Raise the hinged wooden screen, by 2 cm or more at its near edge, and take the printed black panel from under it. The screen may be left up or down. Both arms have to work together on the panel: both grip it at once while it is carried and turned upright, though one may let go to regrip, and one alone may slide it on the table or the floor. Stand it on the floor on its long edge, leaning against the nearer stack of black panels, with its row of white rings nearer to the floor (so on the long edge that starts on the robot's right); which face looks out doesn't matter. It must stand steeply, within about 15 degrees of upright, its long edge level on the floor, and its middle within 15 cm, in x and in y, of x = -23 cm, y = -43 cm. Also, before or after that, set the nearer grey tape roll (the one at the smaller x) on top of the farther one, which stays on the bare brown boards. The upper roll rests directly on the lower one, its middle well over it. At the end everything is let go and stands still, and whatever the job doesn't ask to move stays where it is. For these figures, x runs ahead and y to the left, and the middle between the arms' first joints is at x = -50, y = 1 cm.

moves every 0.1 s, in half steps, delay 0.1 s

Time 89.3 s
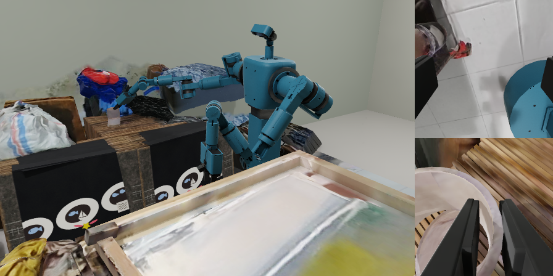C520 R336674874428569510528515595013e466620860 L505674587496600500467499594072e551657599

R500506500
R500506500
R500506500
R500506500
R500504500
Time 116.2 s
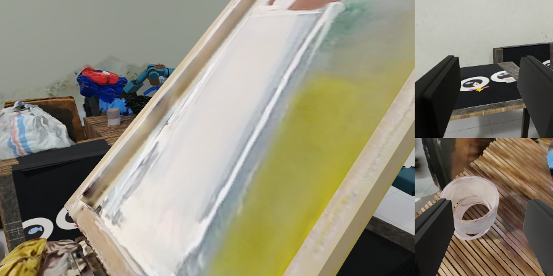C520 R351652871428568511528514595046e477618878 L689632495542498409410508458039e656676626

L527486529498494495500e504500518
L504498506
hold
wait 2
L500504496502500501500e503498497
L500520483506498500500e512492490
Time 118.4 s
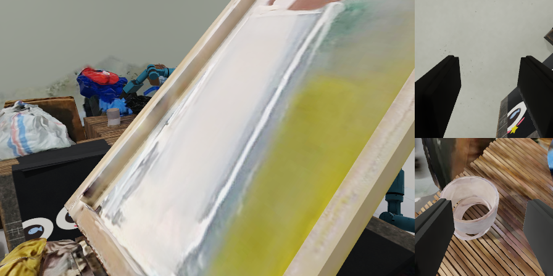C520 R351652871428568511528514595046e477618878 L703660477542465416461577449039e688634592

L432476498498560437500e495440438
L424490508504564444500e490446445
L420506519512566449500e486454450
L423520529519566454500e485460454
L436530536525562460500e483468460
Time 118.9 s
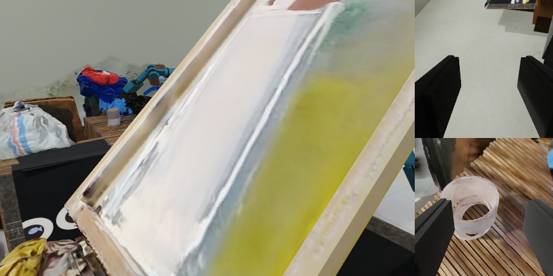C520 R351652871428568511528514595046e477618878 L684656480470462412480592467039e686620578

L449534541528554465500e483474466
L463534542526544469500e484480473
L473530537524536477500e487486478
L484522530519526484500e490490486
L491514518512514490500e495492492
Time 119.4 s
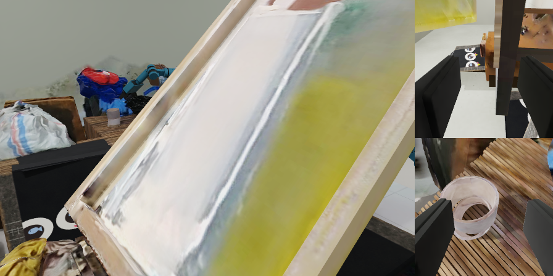C520 R351652871428568511528514595046e477618878 L673663489430492429496600493039e682615570

L498504506506504496500e500494496
hold
hold
hold
hold
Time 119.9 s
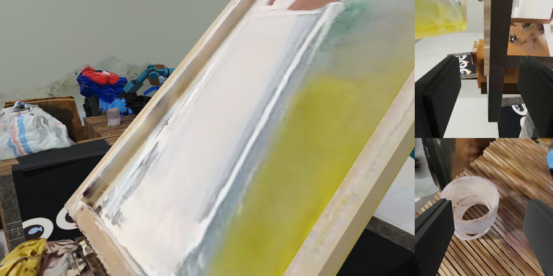C520 R351652871428568511528514595046e477618878 L672665492426500433501600499039e682613569

L490500492
L482502485
L479500482
L479500482
L477500481
L477500481
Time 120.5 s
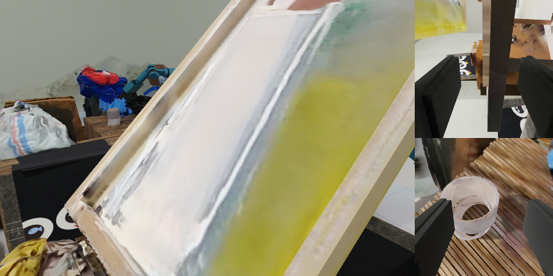C520 R351652871428568511528514595046e477618878 L667665488426500433501600500039e679612566

L483500483
L483500483
L479500482
L477498481
L479498482
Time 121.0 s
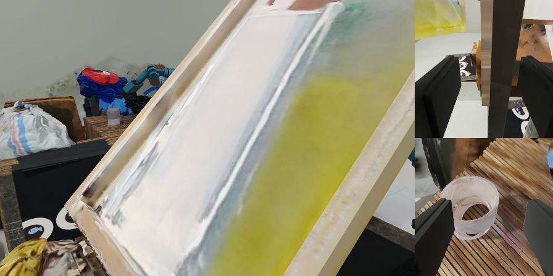C520 R351652871428568511528514595046e477618878 L662665483426500433501600500039e676612563

L479500482
L477500481
L480500484
L490500492497502501460
L498500499497500501460
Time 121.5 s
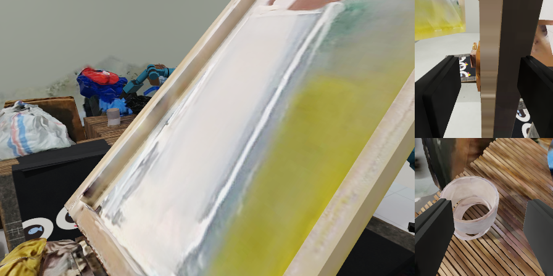C520 R351652871428568511528514595046e477618878 L657665478425500433501600499033e673611561

L500500500500500500473
L500500500502500501488
L500500500500500500495
L500500500500500500495
L500500500500500500495
L502500511500498500495
L504500523500496500495
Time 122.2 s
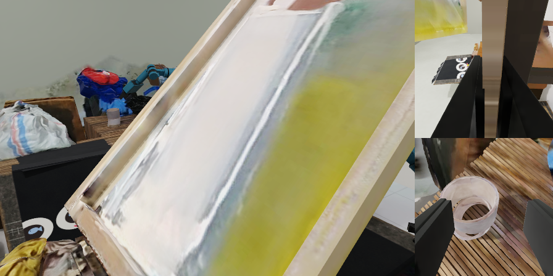C520 R351652871428568511528514595046e477618878 L657665478425499433500600499006e673611561

L507500526501496498495
L509500527501494498495
L509500529
L509502529500496500495
L507500526500494500495
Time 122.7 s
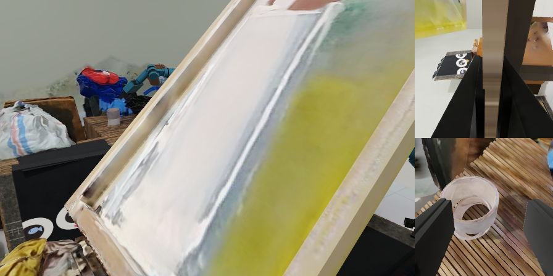C520 R351652871428568511528514595046e477618878 L658665485428499430500600499005e675605561

L507500522
L506500524500496500495
L507500526500494500495
L507500528
L507500528500496500495
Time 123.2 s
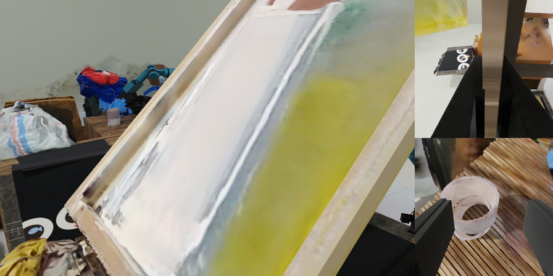C520 R351652871428568511528514595046e477618878 L660665492432499427500600499005e676602561

L509500527500494500495
L507502526
L507500528500496500495
L505500521500494500495
L505500521
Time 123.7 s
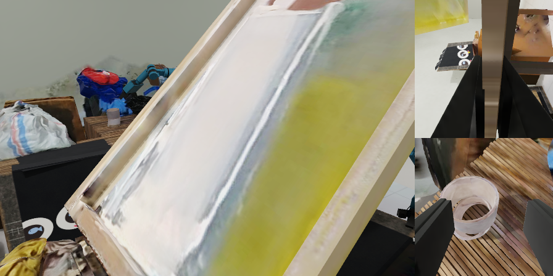C520 R351652871428568511528514595046e477618878 L661665499435499424500600499006e678599563

L505500527500496500495
L507502528500494500495
L507500528500494500495
L505500527501494498495
L505500527
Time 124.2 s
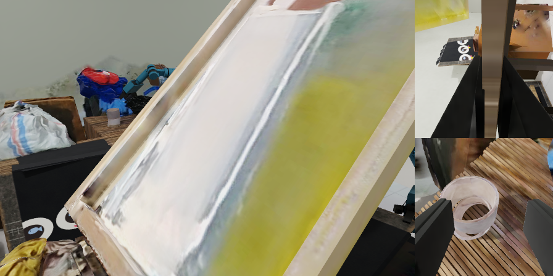C520 R351652871428568511528514595046e477618878 L663665506438499421500600499006e680598564

L507500528500496500495
L506500524
L504500523500494500495
L503502527500494500495
L502500529500494500495
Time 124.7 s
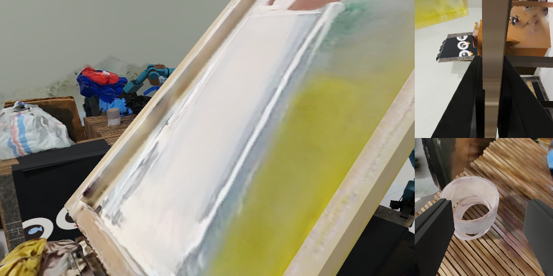C520 R351652871428568511528514595046e477618878 L664665513441499419500600499005e682597566

L503500527
L502502529500496500495
L502500529500494500495
L503500527501494498495
L504500523
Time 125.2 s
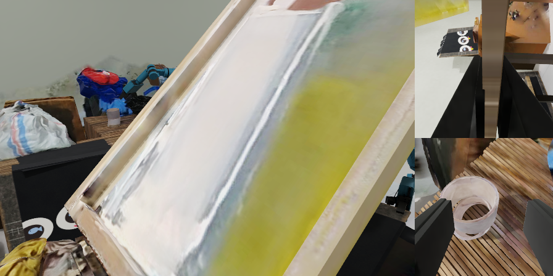C520 R351652871428568511528514595046e477618878 L664665520445499416500600499005e684596568

L502502524500496500495
L500502528500494500495
L500500528500494500495
L500500528500494500495
L502500529
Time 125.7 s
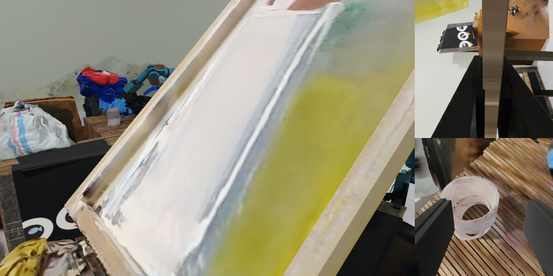C520 R351652871428568511528514595046e477618878 L665665527449499414500600499005e686597570

L502500529500496500495
L500500528500494500495
L501502522
L501500522500496500495
L498500527500494500495
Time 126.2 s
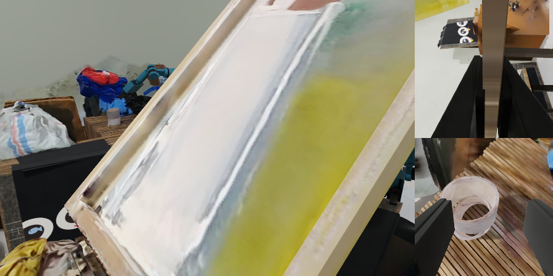C520 R351652871428568511528514595046e477618878 L665665534452499412500600499005e689598573

L498502529500494500495
L498500527500494500495
L498500527500494500495
L498500527500494500495
L498502527
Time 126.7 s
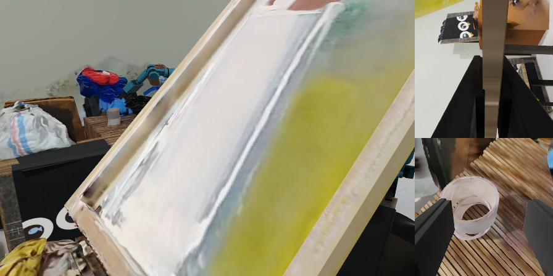C520 R351652871428568511528514595046e477618878 L664665541457499410500600499005e691600577

L500502523500496500495
L498500523500494500495
L497500526
L496500528500494500495
L496502528501494498495
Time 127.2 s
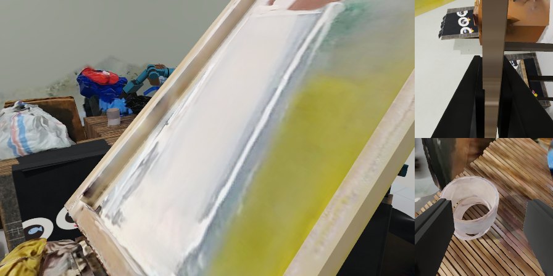C520 R351652871428568511528514595046e477618878 L664665548461499408500600499005e694602581

L497502526500494500495
L498500527500494500495
L498500529500494500495
L497500525
L496500522500496500495
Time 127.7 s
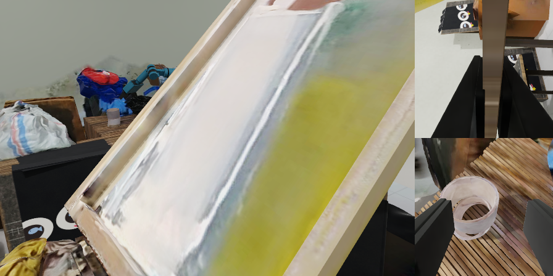C520 R351652871428568511528514595046e477618878 L663665555466499406500600499005e697605586

L495500526500494500495
L494500528500494500495
L494502528500494500495
L494502528
L497500526500494500495
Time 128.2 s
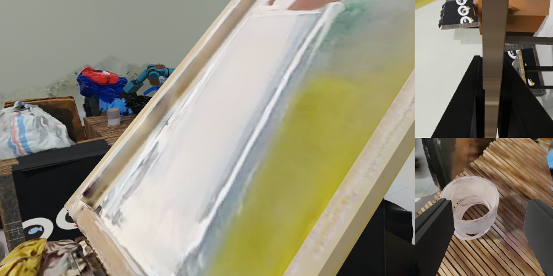C520 R351652871428568511528514595046e477618878 L661665562470499405500600499005e699608591

L497500526500494500495
L495500524500496500495
L495502524501496498495
L495502526501494498495
L492500527500494500495
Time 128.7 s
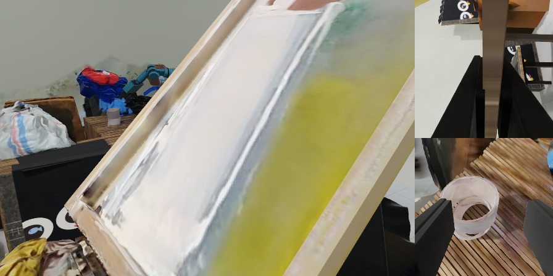C520 R351652871428568511528514595046e477618878 L660665569474499403500600499005e701612597

L492500527500494500495
L494500528500494500495
L494500528500494500495e502524522
L494502528500494500495e501524522
L494502523
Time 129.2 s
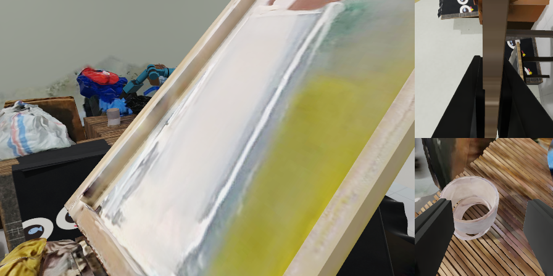C520 R351652871428568511528514595046e477618878 L658665576479499402500600499005e703616604

L494500523500496500495
L493500525500494500495
L494502528
L494502528500494500495
L492500527500494500495
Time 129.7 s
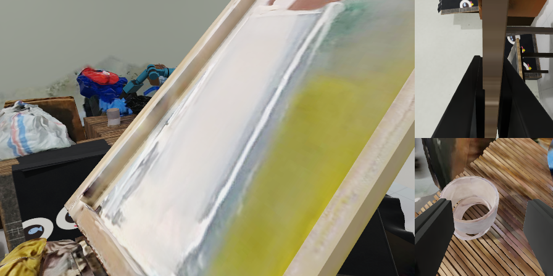C520 R351652871428568511528514595046e477618878 L656665583484499401500600499005e704621611

L492500527500494500495
L492500527
L494500521500496500495
L495500519500496500495
L495502519500496500495
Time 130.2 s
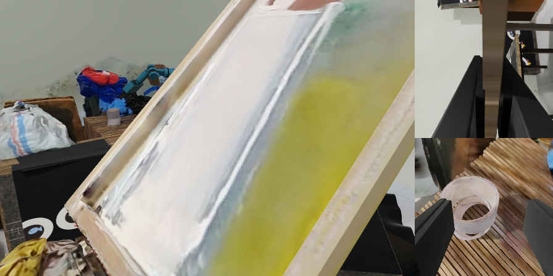C520 R351652871428568511528514595046e477618878 L655665589488499401500600499005e704624619

L496502518500496500495
L496500518
L494500515500496500495
L495500513
L496500511
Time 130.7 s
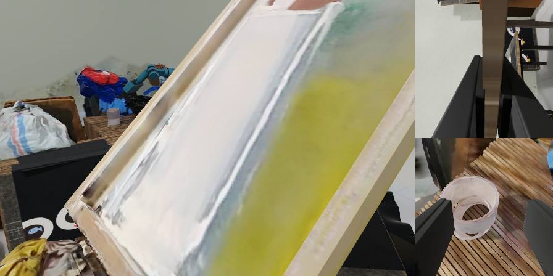C520 R351652871428568511528514595046e477618878 L653665594491499400500600499005e704627625

L498502510501498498495
L498502510
L497500509
L497500508500498500495
L497500508
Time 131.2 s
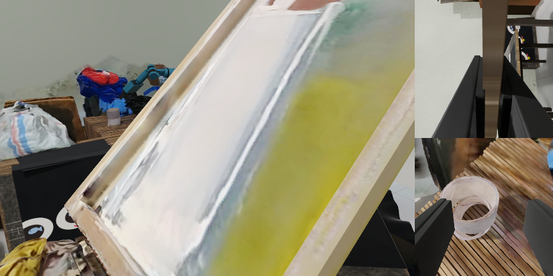C520 R351652871428568511528514595046e477618878 L653665596493499400500600499005e704628629

L497500508
L500500506
L500500506500498500495
L498500506e496510500
L499502504e496510499
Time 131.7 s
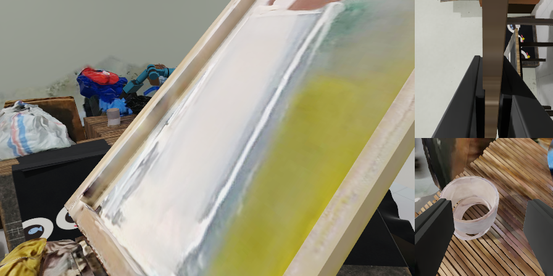C520 R351652871428568511528514595046e477618878 L652665598494499400500600499005e704629631

L497502503
L498500506
L498500506
L499500504500498500495
L499500504
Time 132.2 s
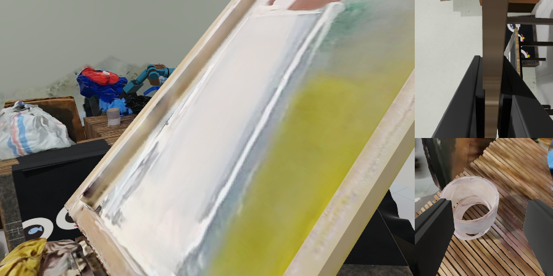C520 R351652871428568511528514595046e477618878 L652665599494499400500600499005e703630631

L498500506
L498500506
hold
hold
hold
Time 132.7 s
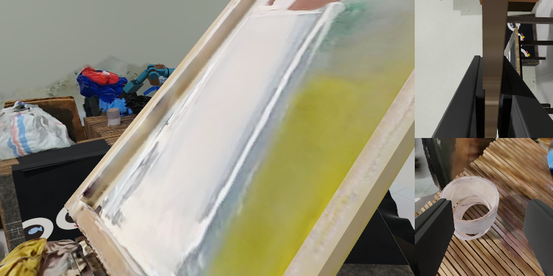C520 R351652871428568511528514595046e477618878 L651665600495499400501600499005e703631633

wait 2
L500500500500498500540
L500500500500498500540
L502500501500500500540
L502500501500500500540
L500500500500500500526
L500500500500500500510
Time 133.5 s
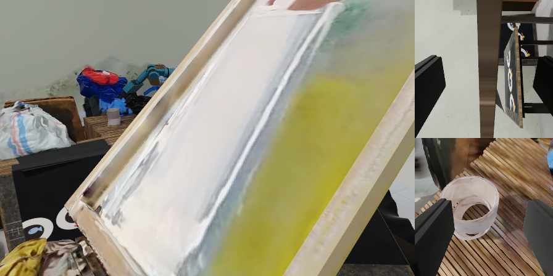C520 R351652871428568511528514595046e477618878 L651665600495499400501600499066e703631633

hold
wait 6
L498500506500506500500e501496496
L497500520499520504500e505486487
L500500540497538508500e510474474
L504500557501554509500e512464462
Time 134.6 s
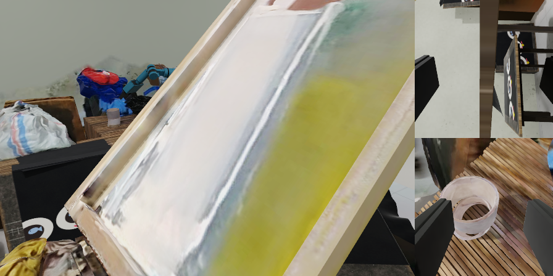C520 R351652871428568511528514595046e477618878 L651665603485498401498600498071e704629631

L514502571508562512500e512458455
L527500576515564510500e510458455
L536498571521560508500e507460458
L536498558521548506500e504468465
L525498535514528503500e503482480
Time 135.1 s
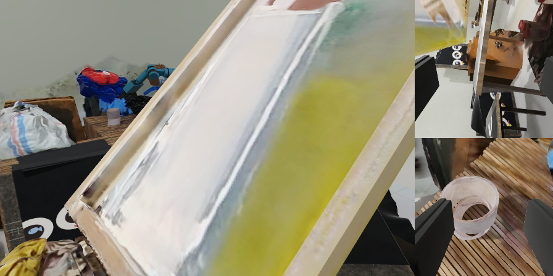C520 R351652871428568511528514595046e477618878 L656665622436504423490598514071e706620621

L510500514504510500500e500494494
hold
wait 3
L508500479492512497500e495494473
L519502430476538491500e484482415
L521502391464556489500e469474376
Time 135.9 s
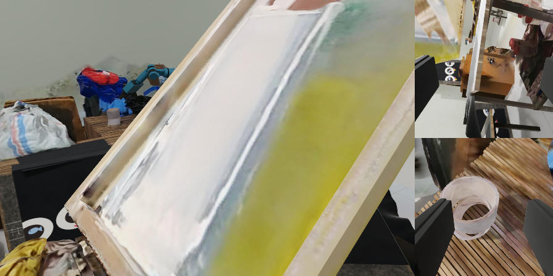C520 R351652871428568511528514595046e477618878 L659665624428507431492598518071e706617617

L511500406469546491500e469480399
L501500456486520497500e484492456
L501500492
hold
hold
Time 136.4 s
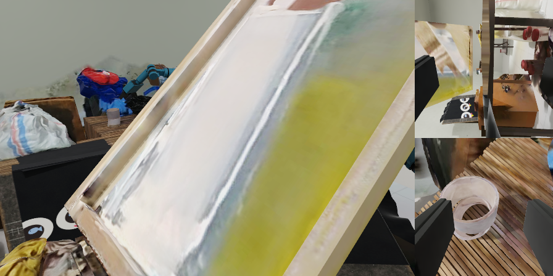C520 R351652871428568511528514595046e477618878 L662666606411500455500600499071e701613598

hold
L489500494500500500465
L479500488500500500465
L475498487500500500476
L474498488500500500492
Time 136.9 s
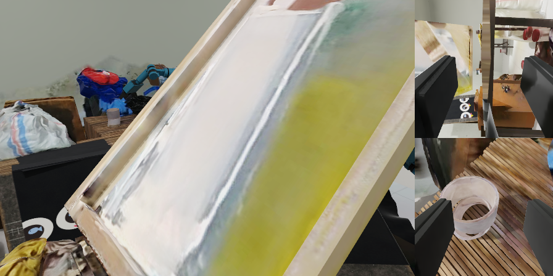C520 R351652871428568511528514595046e477618878 L659665605411500455500600499041e701613596

L474500488
L475500487
L479498488
L479498488
L475500487
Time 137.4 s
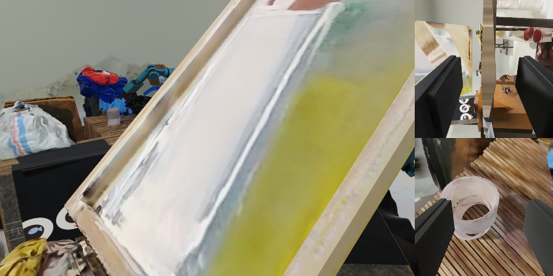C520 R351652871428568511528514595046e477618878 L653665602411500455500600499037e698612591

L475500487
L475500487
L475500487
L474500488
L478500490
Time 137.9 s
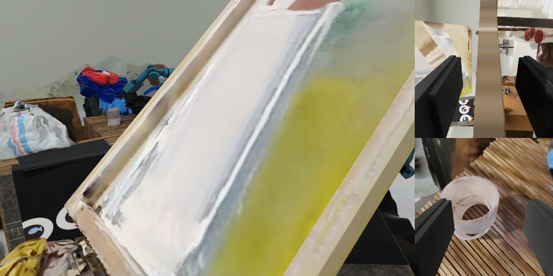C520 R351652871428568511528514595046e477618878 L646665599411500455500600499036e696612586

L489500494500500500463
L498500499500500500463
L500500500500500500476
L500498500500500500491
L500500500500500500495e505492504
